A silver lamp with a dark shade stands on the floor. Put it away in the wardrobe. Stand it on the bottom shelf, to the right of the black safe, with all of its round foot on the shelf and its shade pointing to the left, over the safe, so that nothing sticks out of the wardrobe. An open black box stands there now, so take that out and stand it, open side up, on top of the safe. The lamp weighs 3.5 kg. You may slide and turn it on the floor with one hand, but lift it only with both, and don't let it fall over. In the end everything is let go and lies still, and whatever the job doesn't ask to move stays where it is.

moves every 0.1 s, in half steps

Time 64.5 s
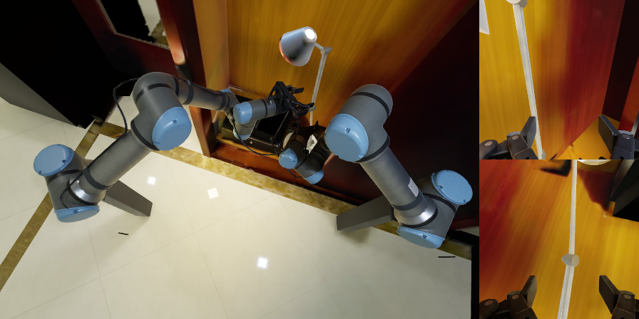C568 R589768407545540579412532534079 L576720405591519538539494408079

done
